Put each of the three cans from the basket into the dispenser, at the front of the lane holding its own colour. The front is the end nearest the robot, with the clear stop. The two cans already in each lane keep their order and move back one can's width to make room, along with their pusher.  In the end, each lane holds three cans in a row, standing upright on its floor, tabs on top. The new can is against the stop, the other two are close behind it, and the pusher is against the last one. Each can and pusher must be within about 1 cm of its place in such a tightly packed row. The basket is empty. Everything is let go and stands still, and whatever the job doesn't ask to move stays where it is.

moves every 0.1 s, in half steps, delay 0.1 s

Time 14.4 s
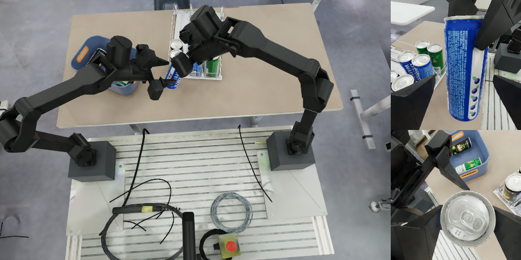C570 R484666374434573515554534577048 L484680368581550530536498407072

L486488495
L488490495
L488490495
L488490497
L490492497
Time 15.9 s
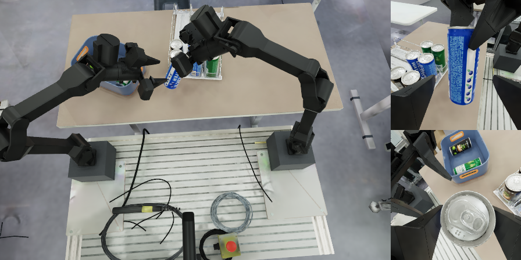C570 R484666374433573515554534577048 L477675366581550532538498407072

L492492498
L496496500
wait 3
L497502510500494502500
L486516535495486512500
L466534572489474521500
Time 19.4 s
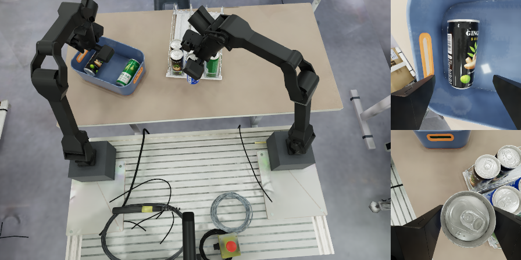C570 R495689389461590517536498593048 L394716409473596502589526464072

hold
hold
hold
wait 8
R501504510 L498506500
R503508518 L496512500
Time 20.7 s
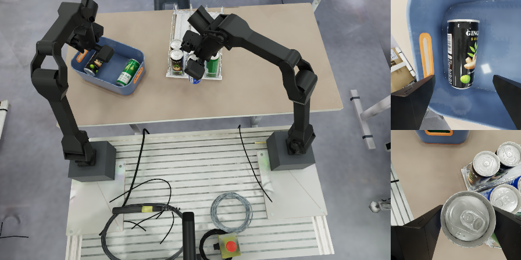C570 R495690389461591517536498593048 L394716409473596502589526463072

R503510524 L498516500500502500494
R503508526502498502490 L498518500498502500494
R503504528 L496516500
R503502526504498500490 L496516500
R501500526 L496516502
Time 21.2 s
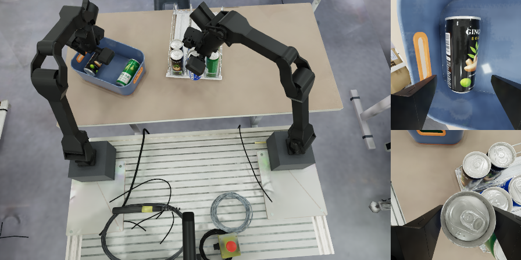C570 R495691395460590516535498594048 L393720408473596502589526463066

R499500528506500498490 L496516502
R500498534508502498490 L496516502
R500498534508502500490 L496516502
R500498530508502500490 L496516502
R500498530508500498490 L498518502
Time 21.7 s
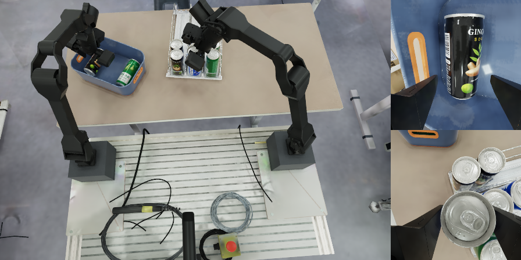C570 R494692401460590520535495594048 L392723409473596502589526463066

R498500530512500499490 L498516502
R499500528514502499490 L496516500
R501510522510502501490 L496516500
R503516518506502500490 L498518502
R503524510 L498516502
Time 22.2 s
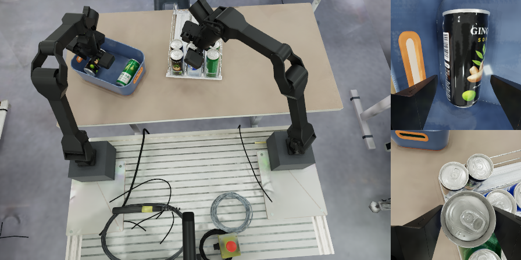C570 R494694406460588526534488593048 L391727409473596502589526463066

R504524504 L496516502
R504526500 L496516502
R504524498 L498518500
R502524496 L498516502
R502526496498500500490 L496518502
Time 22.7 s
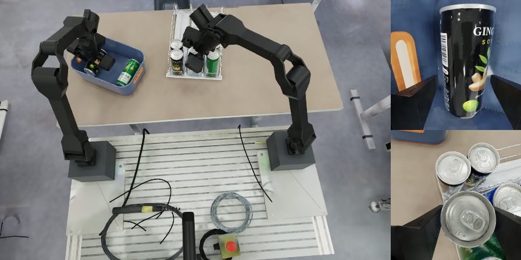C570 R494701405461588527535487593048 L390732410473596502589526463066

R502518498 L498514502
R500510500 L498510500
R500506500498500500514 L500506500500500498460
R500504500498500500514 L500502500500500500460
R500500500500500500514 L500502500500500500460
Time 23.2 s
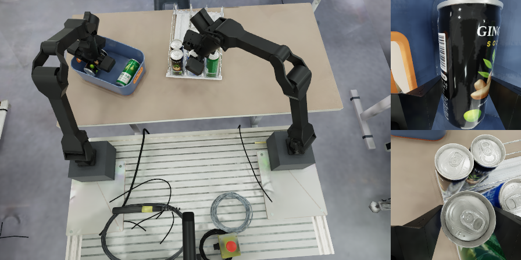C570 R495702405461588527535487593060 L389733410473596502589526463048

L500502500500502500460
R502502502 L500502498500500500460
L502502498500500500460
R502504500
hold
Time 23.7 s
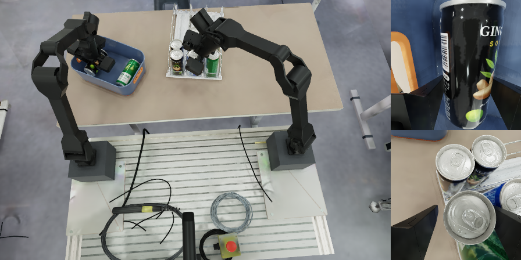C570 R494703405461588527535487593061 L389733410473596503589526462048

hold
hold
R502490500 L504486498
R502482500 L506474496
R500480500 L508466498
R498482500 L508464498
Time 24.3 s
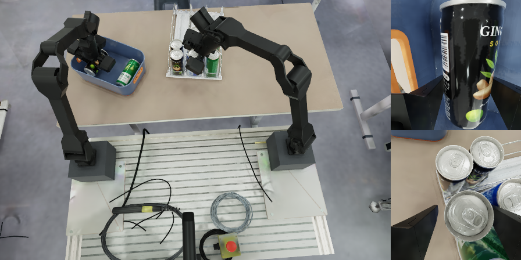C570 R495700405461588527535487593061 L391730409473596502589525462048

R500486498 L506466500
R500486498 L508466500
R498486498 L508464500
R498484498 L506470500
R498466496 L504448502513504491490
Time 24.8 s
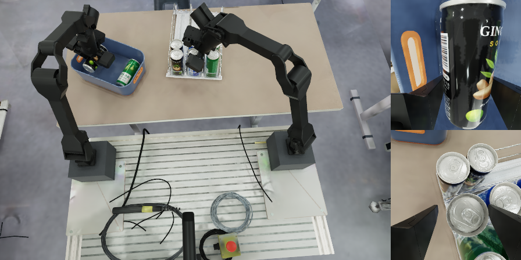C570 R495697405461588527535487593061 L392723408474596502589525462048

R500444494 L502424506525508479490
R492438470493504510500 L500410506531510476490
R483446447485510521500 L502410504531510476490
R483466451485510519506 L502446502519506485490
R490474469491506514506 L502478502508502494490
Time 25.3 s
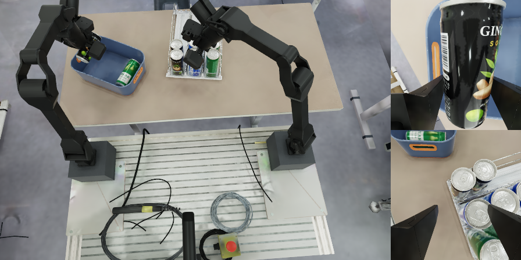C570 R492684397453586522541499591065 L393706410492597523590517461048

R493480478494504508500
R491480478493506510500
R491478478493506510500 L498496502
R493486482496504508500 L498496502
R493486482496504508500
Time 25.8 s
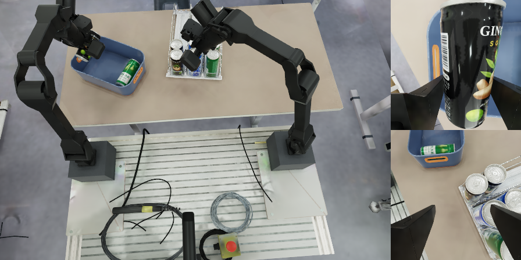C570 R490680392449583521545505589067 L393706410492597523590517460048

R493482478493504510500
R493480476491504510500
R491478476493504510500
R491480478493506510500
R493484482496504508500
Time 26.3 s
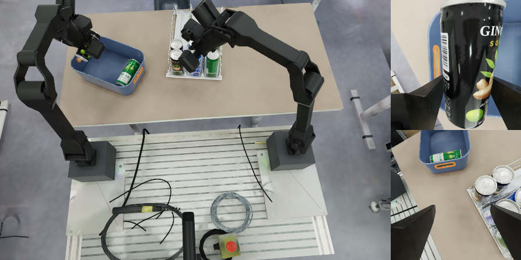C570 R489676388444581519548513587067 L393706410492597523590517461048

R495484482496504508506
R493482478494504508506
R493482478494504508500
R491482480494504508500
R493484480496504508500
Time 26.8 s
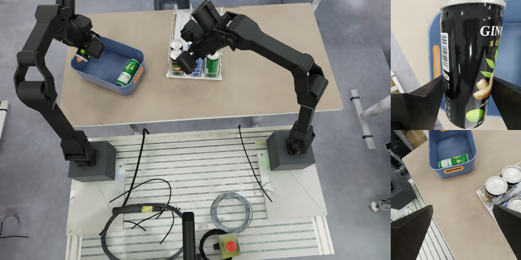C570 R487672383440578517551520584074 L393706410492597523590517461048

R495486482496504508500
R495488486496502506500
R497490490498502506500
R497488488498502506500
R495490488
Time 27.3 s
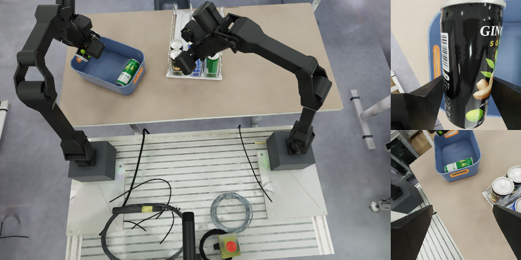C570 R486669379436575517552526581074 L393706410492597523590517461048

R497490488498502504500
R497490490498502504500
R497494490498502504500
R496492492498502504500
R498494494
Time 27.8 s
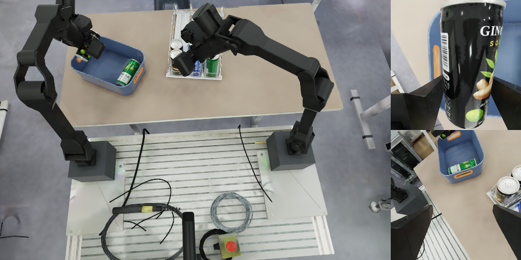C570 R485667377435574517553529580074 L393706410492597523590517461048

R498492494498502504500
R498492494
R498494492498502504500
R496492492
R496494492498502504500
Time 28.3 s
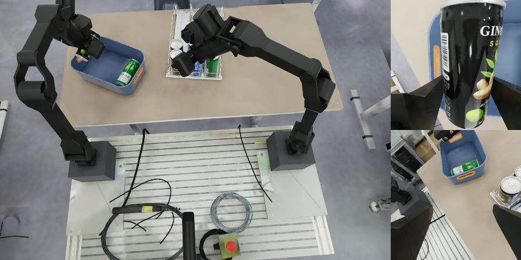C570 R485666375433572516553531579074 L393706410492597523590517461048

R496494492
R498492494498502504500
R498492494
R498496496
hold
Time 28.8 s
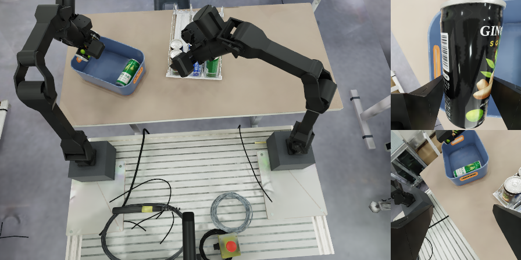C570 R484665374432571516553534578074 L393706410492597523590517461048

hold
hold
L508500502502502500490
L528500505506506496490
L558500509512510493490
L588498511519516487490
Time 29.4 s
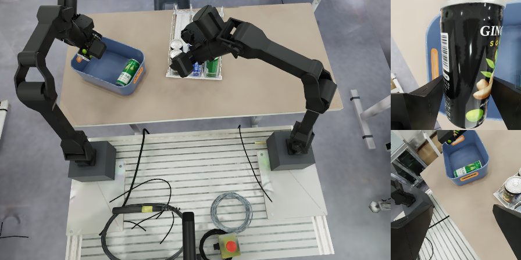C570 R484665374432571516553534578074 L398706411494596528589517458048

L616498506523522481490
L636498497525528477490
L651494484525532473490
L660490468526536469490
L665486449526538467490
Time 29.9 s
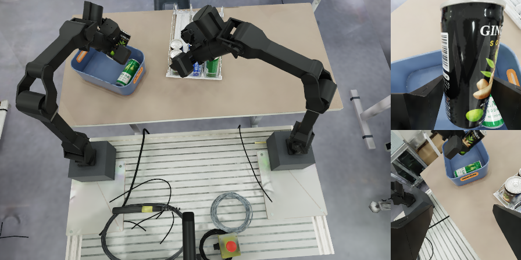C570 R484665374432571516553534578074 L433705410522586545580511441048

L660482430524540465490
L651480412522542463490
L635480399518544463490
L618482392514542467490
L598482391512538469490
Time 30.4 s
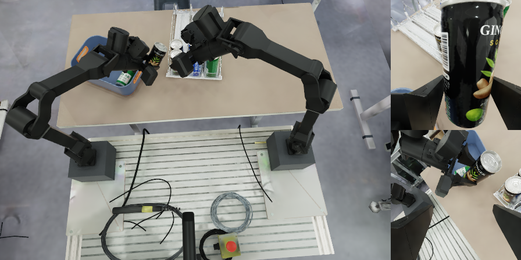C570 R484665374432571516553534578074 L473699385565563542553501415048

L577482398509534472490
L557484413505528478490
L538488432503522484490
L520494459503514490490
L507498484502506496490
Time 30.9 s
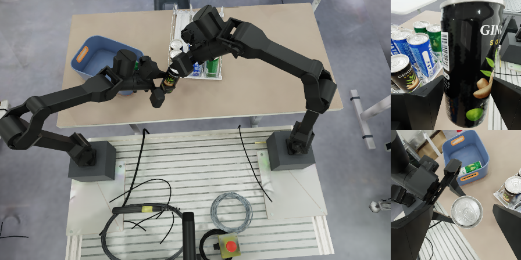C570 R484665374432571516553534578074 L484696368581551530536498407048

hold
hold
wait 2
L504488502
L506476504
L508472504
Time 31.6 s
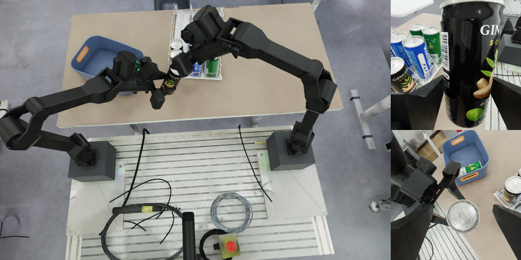C570 R484665374432571516553534578074 L484693368581550530536498407048

L508476502
L510474503
L510474505
L510478503
L510478503
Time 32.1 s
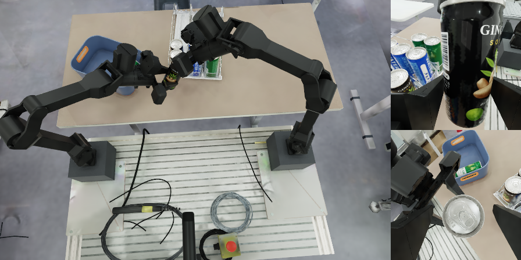C570 R484665374432571516553534578074 L487687369581550530536499407048

L512476503
L508480504
L504490502
L502496500
R500500500500500500460 L502496500
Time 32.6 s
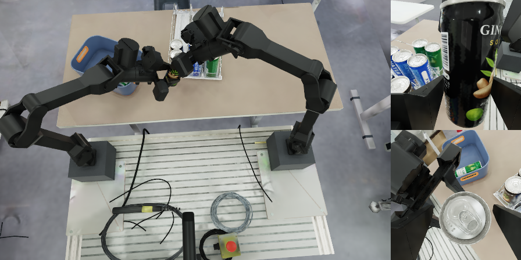C570 R484665374432571516553534578074 L488684369581550530536499407048

R500498500500500500460
R500500500500500500460
R500500500500500500460
R502498500500500500460
R502500502500500500460
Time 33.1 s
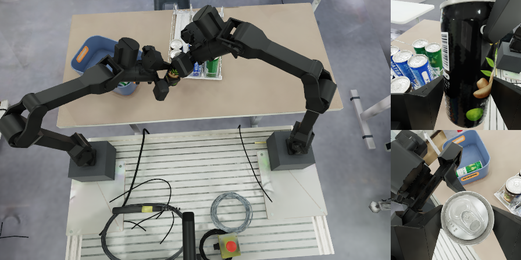C570 R484664374431571516553534578048 L488683369581550530536499407048

L500500500500500500525
L500500500500500500525
L500498500500500498524
hold
L500506500
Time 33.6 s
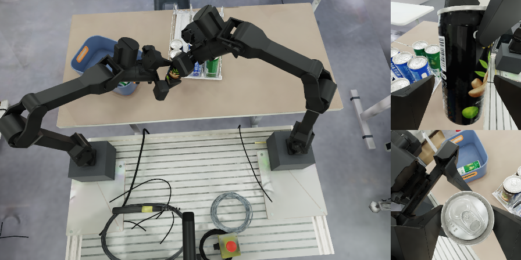C570 R485665375432572516554533577048 L489683369582549530535499407072

L500504500
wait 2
L490494497
L482486493
L478482491
L480484493
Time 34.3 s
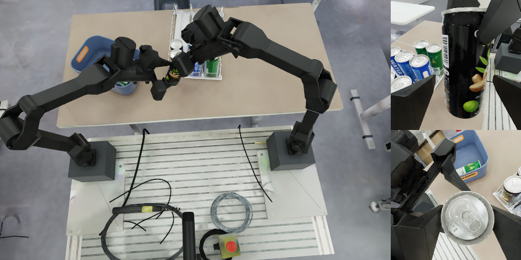C570 R485665375432572516554534577048 L485681368581550530536498407072

L488490497
L490492497
L488488495
L486486493500498500500
L486488495
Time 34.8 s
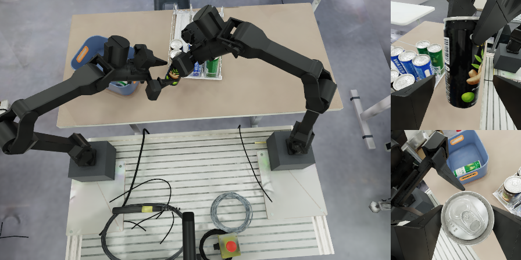C570 R484665375432571516554534577048 L482679367581550530536498407072

L486490497
L490490497
L492492496
L492492498
L492490498
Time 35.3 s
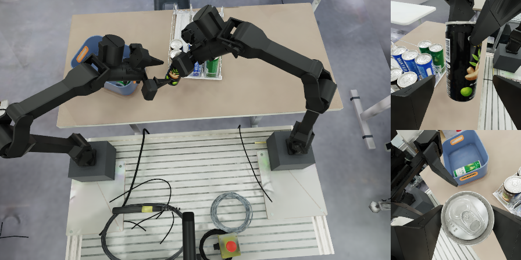C570 R484665375432571516554534577048 L480677366581550531537498407072

L492492498500498500500
L492492496
L494494498
L494494498
L492492498
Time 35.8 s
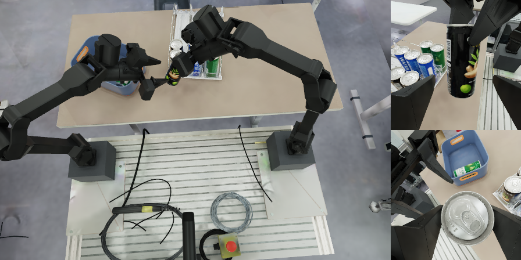C570 R484665375432571516554534577048 L478675365581550531538498407072

L492492498
L494492498
L492492498
L494492498
L496496500
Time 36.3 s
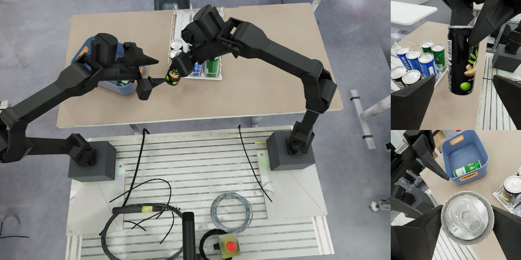C570 R484665375432571516554534577048 L476674365581550531538497407072

hold
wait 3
L498504506498496502500
L491516524494492508500
L479536549483484517500
L462554570475478525500
